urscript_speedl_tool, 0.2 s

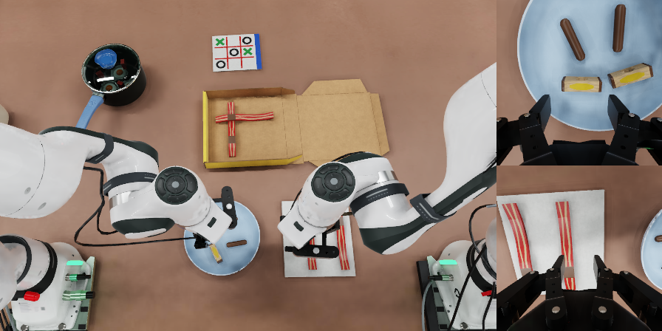R 127 958 196, -2 100 -3, -100 -2 5, 44. L -130 971 213, 0 100 1, 15 1 -99, 65. Camera 1032, -1 93 36, 100 1 0

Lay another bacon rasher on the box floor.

speedl(in_tool([0.007, -0.003, 0.005, -0.01, 0.01, -0.03]), a=5) # right
rq_move(128) # right
speedl(in_tool([-0.001, -0.001, -0.004, 0.01, 0.00, 0.00]), a=5) # left
rq_move(66) # left
